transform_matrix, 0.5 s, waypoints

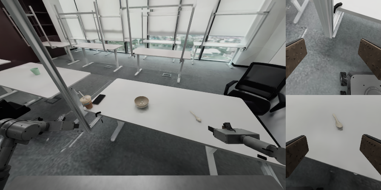R 431 -457 181, 77 -2 -64, -1 -100 2, 78. L 438 453 199, 57 2 -82, 3 -100 0, 78. Base. Camera 79 0 715, 79 0 -61, 0 -100 -1
right matrix: 0.640 -0.011 0.768 0.431 0.009 -1.000 -0.023 -0.457 0.768 0.022 -0.640 0.181; gripper: 0.078
left matrix: 0.821 0.032 0.570 0.438 0.026 -0.999 0.018 0.453 0.570 0.000 -0.821 0.199; gripper: 0.078
base: 0.000 0.000 0.000

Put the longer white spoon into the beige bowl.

right matrix: 0.640 -0.010 0.769 0.431 0.010 -1.000 -0.021 -0.457 0.769 0.021 -0.639 0.181
left matrix: 0.821 0.031 0.570 0.438 0.025 -1.000 0.018 0.453 0.570 -0.001 -0.821 0.199
base: 0.009 -0.004 0.051
